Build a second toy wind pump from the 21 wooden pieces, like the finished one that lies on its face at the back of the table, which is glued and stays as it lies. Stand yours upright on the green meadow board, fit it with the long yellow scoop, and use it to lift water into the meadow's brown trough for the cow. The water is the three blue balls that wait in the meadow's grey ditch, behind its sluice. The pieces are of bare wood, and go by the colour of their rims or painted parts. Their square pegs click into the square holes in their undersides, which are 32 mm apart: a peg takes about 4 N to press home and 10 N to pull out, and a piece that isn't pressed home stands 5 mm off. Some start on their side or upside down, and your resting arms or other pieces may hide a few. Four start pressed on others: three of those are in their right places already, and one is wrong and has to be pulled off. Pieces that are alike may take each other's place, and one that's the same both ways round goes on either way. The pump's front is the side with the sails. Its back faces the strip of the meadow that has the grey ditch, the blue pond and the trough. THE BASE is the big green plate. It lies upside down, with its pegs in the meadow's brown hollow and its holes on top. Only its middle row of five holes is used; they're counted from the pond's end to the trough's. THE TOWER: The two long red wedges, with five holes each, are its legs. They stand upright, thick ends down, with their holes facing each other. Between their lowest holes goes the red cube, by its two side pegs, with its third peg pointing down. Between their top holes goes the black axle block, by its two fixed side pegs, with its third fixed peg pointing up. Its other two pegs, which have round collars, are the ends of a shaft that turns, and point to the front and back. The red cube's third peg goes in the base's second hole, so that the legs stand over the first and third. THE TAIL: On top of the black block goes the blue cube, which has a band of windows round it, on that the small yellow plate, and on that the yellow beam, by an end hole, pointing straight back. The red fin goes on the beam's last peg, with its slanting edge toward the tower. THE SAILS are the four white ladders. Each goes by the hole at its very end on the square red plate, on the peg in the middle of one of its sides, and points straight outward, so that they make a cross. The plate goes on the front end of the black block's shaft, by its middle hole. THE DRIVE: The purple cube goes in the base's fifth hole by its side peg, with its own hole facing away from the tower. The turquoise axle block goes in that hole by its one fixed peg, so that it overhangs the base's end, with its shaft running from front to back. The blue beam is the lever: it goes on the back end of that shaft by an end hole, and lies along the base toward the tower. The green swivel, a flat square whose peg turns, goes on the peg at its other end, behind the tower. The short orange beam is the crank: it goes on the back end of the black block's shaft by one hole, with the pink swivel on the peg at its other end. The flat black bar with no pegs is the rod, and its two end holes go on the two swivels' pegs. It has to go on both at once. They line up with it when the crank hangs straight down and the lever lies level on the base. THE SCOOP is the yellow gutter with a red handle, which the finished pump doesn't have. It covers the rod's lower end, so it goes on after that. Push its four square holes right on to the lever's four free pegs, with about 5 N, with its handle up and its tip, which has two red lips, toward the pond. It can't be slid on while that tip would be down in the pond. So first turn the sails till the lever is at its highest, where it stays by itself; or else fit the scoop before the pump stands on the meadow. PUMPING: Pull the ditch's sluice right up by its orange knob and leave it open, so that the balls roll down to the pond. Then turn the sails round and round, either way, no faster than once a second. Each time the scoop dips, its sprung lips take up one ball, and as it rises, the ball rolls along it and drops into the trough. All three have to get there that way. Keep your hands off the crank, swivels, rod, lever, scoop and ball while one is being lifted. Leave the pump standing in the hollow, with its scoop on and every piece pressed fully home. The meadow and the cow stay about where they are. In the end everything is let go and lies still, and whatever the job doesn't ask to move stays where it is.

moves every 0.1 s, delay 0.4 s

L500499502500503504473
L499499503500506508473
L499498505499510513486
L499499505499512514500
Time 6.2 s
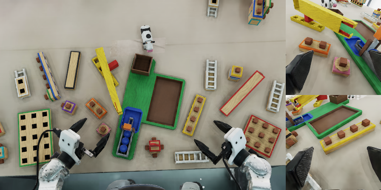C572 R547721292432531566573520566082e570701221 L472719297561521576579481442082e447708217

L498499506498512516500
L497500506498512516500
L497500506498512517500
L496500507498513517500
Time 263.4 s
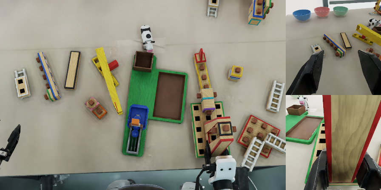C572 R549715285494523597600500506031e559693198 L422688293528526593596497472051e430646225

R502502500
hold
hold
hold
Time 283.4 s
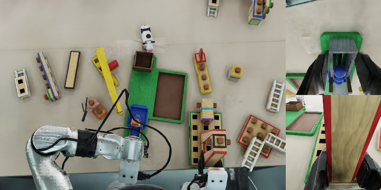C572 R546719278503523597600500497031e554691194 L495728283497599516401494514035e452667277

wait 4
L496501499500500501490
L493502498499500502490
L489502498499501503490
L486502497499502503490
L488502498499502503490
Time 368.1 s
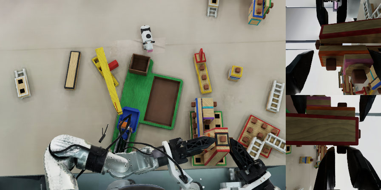C572 R556693280448502585500400502025e580644230 L546694281597507524493600499081e456686274

hold
R502499498 L487500508499499499500
R504500497 L474499516
R504500497 L479498512
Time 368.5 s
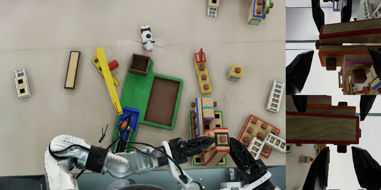C572 R556693280448501585500400502034e580644230 L546694281597507524493600499081e456686274

R504500497 L480494509494498495500
R504500496 L475492513490494493500
R505500496 L474493516490493493500
R506500495 L475489514488492491500
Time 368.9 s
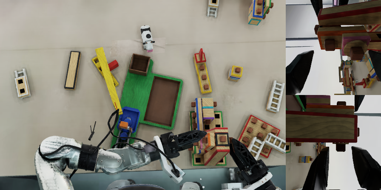C572 R557693279448500585500400501034e580644230 L539695286596507527493600500081e451684272

R507500495 L472488516486489490500
R509500494 L468487519484487489500
R509500494 L470486518484487488500
R510500495 L470487518484487488500
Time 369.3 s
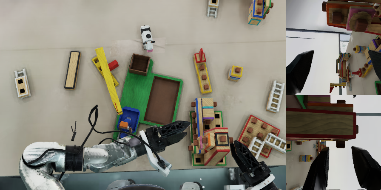C572 R558692278447500585501400501034e580644230 L531693291594504534499600490081e443682268

R511500496499501500500 L470487518484487488500
R513501499 L469488519484487488500e486499482
R513500501499501501500 L470488518484486488500e488498483
R513500504499501502500 L469489519485486488500
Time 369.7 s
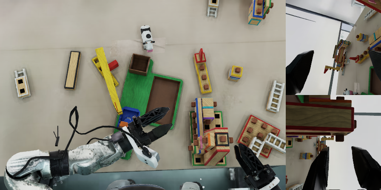C572 R561692277447500585501400501034e580644230 L519689297587500549514596474081e436680262

R511499507499501503500 L469490520485486489500
R511499510499501502500 L468495520484486488500
R511498512499502502500 L468496519484486488500
R509499513 L467501520484485488500
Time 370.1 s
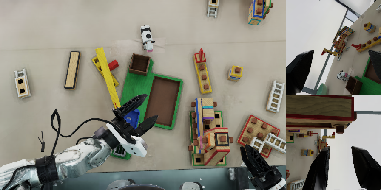C572 R565693276448501585501400502034e580644230 L508686303578500563532586461081e431679256

R508498514499502502500 L466504521484485488500
R507498513499502503500 L465511521484485488500
R506498511499502504500 L464514521484485489500
R504498508499502504500 L464518521484484489500
